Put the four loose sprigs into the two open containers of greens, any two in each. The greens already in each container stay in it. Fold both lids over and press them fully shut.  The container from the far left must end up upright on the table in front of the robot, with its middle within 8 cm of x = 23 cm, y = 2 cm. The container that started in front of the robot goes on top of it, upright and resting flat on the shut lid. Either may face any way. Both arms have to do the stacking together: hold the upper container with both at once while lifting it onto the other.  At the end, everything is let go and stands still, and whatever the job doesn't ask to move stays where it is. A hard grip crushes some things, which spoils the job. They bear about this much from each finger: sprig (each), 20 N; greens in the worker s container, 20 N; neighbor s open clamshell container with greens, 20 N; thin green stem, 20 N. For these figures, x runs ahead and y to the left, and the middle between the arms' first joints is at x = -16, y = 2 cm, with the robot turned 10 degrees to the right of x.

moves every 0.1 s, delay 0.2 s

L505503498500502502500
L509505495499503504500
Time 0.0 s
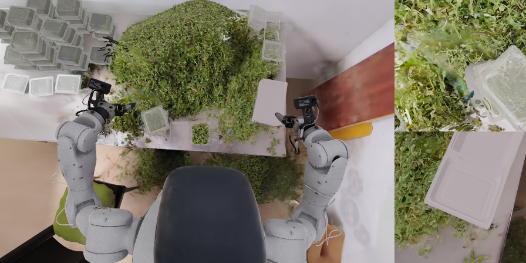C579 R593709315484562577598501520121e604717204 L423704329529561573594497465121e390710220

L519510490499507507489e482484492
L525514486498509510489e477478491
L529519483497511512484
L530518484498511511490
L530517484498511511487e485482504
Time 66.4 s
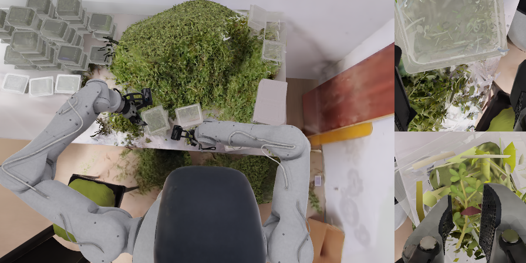C579 R491772298467594507523500597025e571664273 L440734316545589494522482404074e379654253

hold
hold
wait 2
R502495500
R503489499500501500500
R506478501500503501500
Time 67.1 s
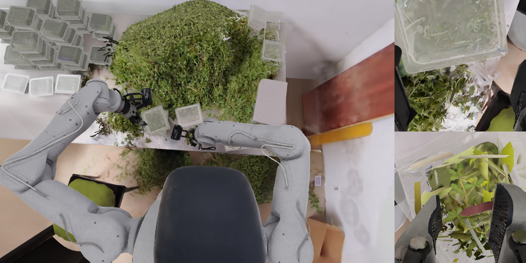C579 R491772297467594507523501597037e572663273 L440734316545589494522482404074e379654253

R509469501500504501500
R516471501501505500500
R520476500501505500500
R527487497501505500500e531494490
R532493497501506500500e534499488
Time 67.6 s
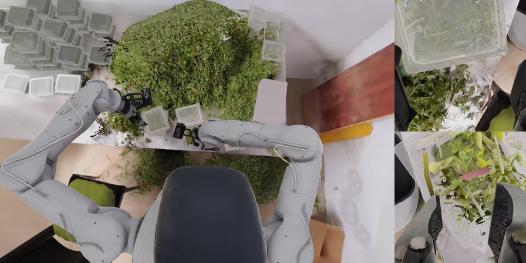C579 R498760296467594510531501595037e582657270 L440734316545589494522482404074e379654253

R536498495499506500500
R537499495500506500500
R538499496501506500500
R537500495500506500500
R537500496500506500500e533502479
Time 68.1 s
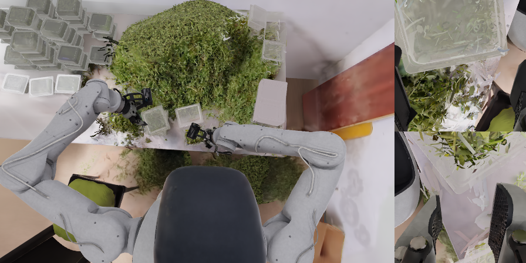C579 R515759293468594513540501592037e596656262 L440734316545589494522482404074e379654253

R537499496500506500500e533504476
R537500495500507501500
R537500494500506500500
R538499495500506500500
R537499496500506500500
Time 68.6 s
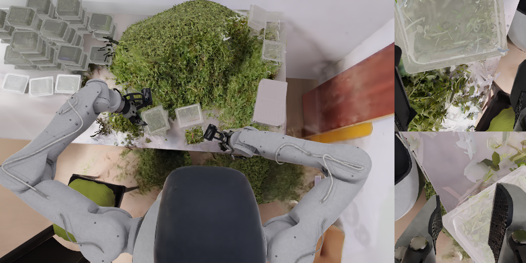C579 R533759290470594516549501587037e610656251 L440734316545589494522482404074e379654253

R537500496500506500500
R537499495500506500500e525507465
R537499495500507500505e525509463
R536500495500507501505
R536500494500506501500
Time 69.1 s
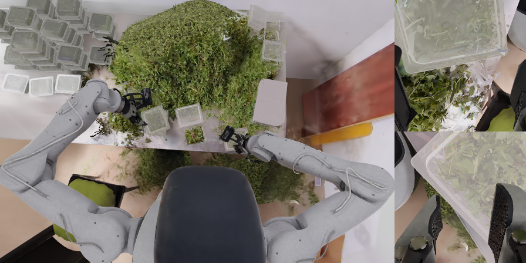C579 R551759287472594519557501582039e621657236 L440734316545589494522482404074e379654253

R537499495500507500500
R537499496500507500500
R537500496501506500500
R538500496501507500500
R538500495500507500500
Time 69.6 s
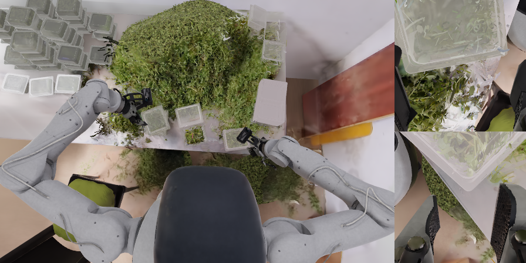C579 R569759284473594522564501576041e628660218 L440734316545589494522482404074e379654253

R537500496500507500500
R537500497501507500500
R534505497501506501500
R531510497500506501500
R525517497500505500500
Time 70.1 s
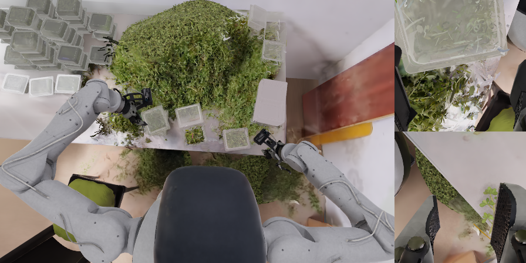C579 R584760281475594524571501570041e630664204 L440734316545589494522482404074e379654253

R519520497500503500500
R514519495
R511516497499501499500
R507513498
R506511498
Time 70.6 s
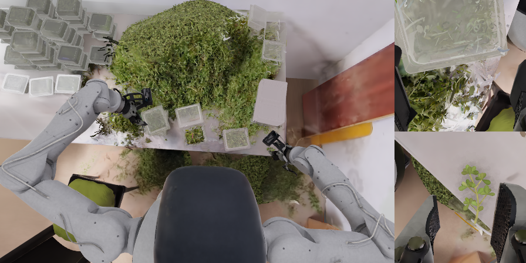C579 R593767280476594526575501567041e630666201 L440734316545589494522482404074e379654253

R505509498
R504508499500501500500
R503507499
R504507499
R504506499
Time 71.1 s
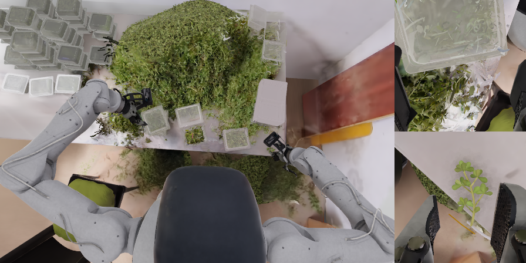C579 R595771280476594526575501566041e630665203 L440734316545589494522482404074e379654253

R504506499
R502504499
R501502499
hold
hold
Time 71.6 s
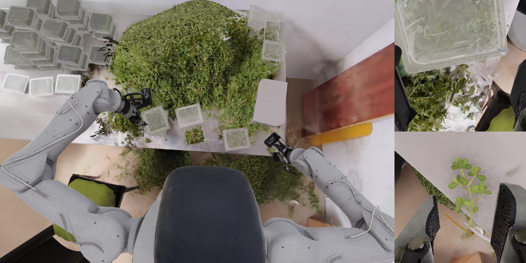C579 R596773279476594526575501566041e630665206 L440734316545589494522482404074e379654253

R501506501500499499500
R501512502500497499500
R501519501499497499500
R501523500499497499500
R500517498499498499495
R500510498499499499495
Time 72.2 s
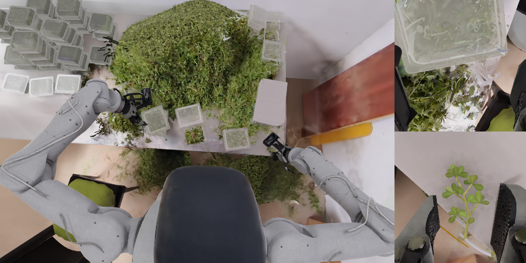C579 R596779281476594526573500568041e630664210 L440734316545589494522482404074e379654253

R500503500500500500492
R500501500500500500492
R501501499500500500492
R501501499500500500492
R501501499500500500492
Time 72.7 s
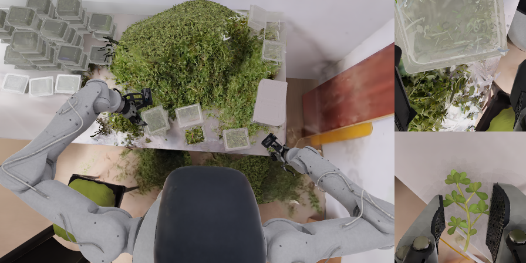C579 R596782280476594525573500569029e629664214 L440734316545589494522482404074e379654253

R501501499500500500492
R501500500500501500492
R501500499499501499492
R501500499499500499492
R500500500500500500495
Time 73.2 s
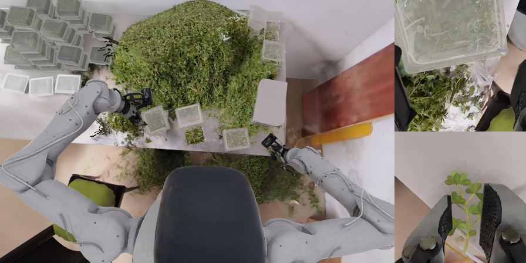C579 R596782280477594525573500568021e629664214 L440734316545589494522482404074e379654253

R500500500500500500495
R499495500500499500506
R498489500
R495476502
R493466505
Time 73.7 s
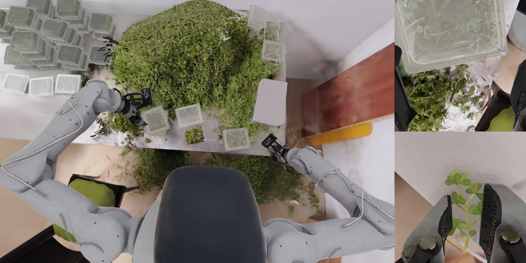C579 R596779279477595523572501569021e630664211 L440734316545589494522482404074e379654253

R492462508502499501500
R491462508502498501500
R487467508502498501500
R483471508502498501500
R477478508502498501500
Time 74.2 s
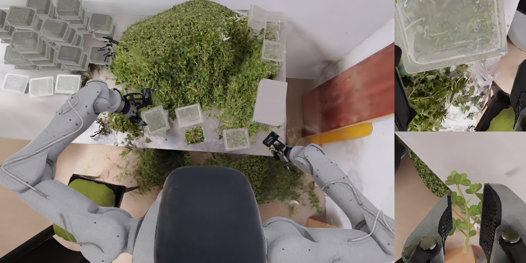C579 R593765280477595523571501571021e630665204 L440734316545589494522482404074e379654253

R474483509502498501500
R469490509501496501500
R465495510500495500500
R462498509500495500500
R462499507500495500500e495498532
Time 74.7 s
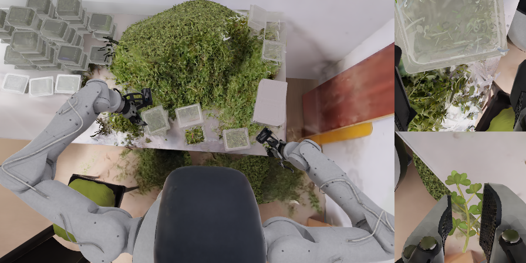C579 R579759285475594523568500573021e630663210 L440734316545589494522482404074e379654253

R462499507500495500500e493502530
R460500506500496501500
R460500506500496500500
R461500507500495500500
R460499507500495501500
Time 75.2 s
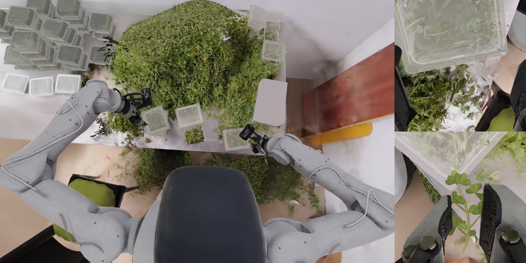C579 R561759289474594522564500577021e625661227 L440734316545589494522482404074e379654253

R462499508500496500500
R462499508500495500500
R461500508500495500500e482508529
R461500508500496500500e481510527
R461500507500496501500
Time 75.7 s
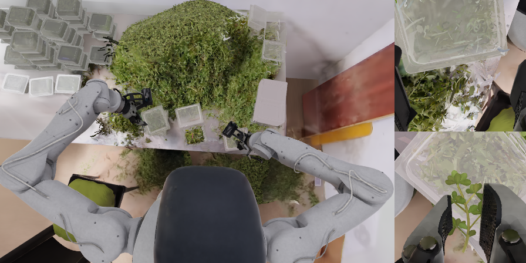C579 R543759293473594520559500581021e617661243 L440734316545589494522482404074e379654253

R461499507500496501500
R462499508500496501500
R461499508500496500500
R462500508500496500500
R460499507500496501500e474512520
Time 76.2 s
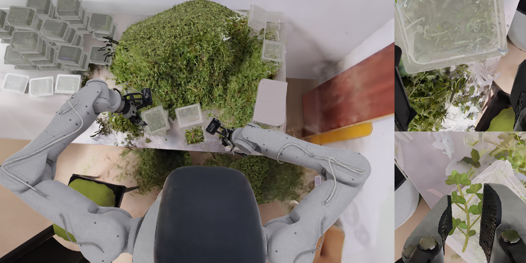C579 R526759298472594518554500584021e607665255 L440734316545589494522482404074e379654253

R461499507500496501500e474513518
R460499507500496501500
R461499507500496500500
R464504507500497500500
R466508506500497501500
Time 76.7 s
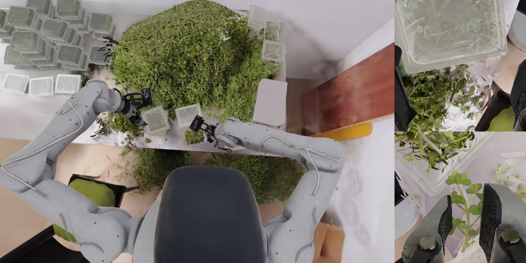C579 R510759301471594516549500587021e595668263 L440734316545589494522482404074e379654253

R472514504
R478516503500498501500
R484515501e485517503
R488514500e489515501
R490511499499499500500
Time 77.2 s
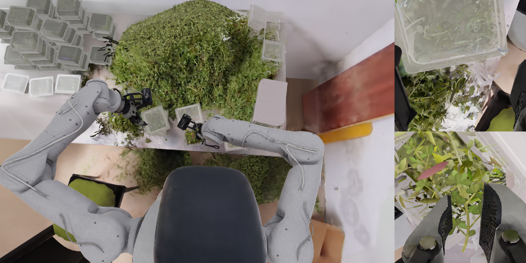C579 R499766305470594516547500588021e584673268 L440734316545589494522482404074e379654253

R492509500
R493507501
R494506500
R495505500
R495505500
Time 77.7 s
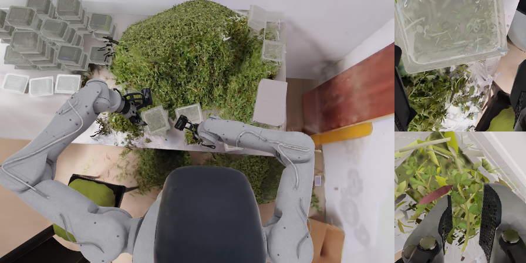C579 R496770305470594515546500589021e580677269 L440734316545589494522482404074e379654253

R495505500
R495504500500499501500
R497502499
R498501499
hold
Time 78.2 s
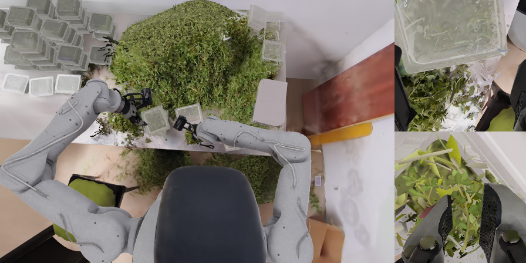C579 R494772305470594515546501589021e579678269 L440734316545589494522482404074e379654253

hold
R498499500
R498499500
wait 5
R500500500500500500517 L505501502
R500500500500500500517 L510503504
R500500500500500500513 L520506507
L528508510
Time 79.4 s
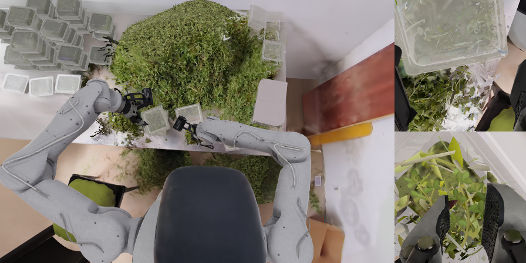C579 R494772305470594515545501589034e579678269 L442735317544589494522482404074e380654255

R501494500 L533509510
R503489500 L532510511
R506478502 L532510511
R509470503501500500500 L532510511
R512469503503496500500 L533509511e519513517
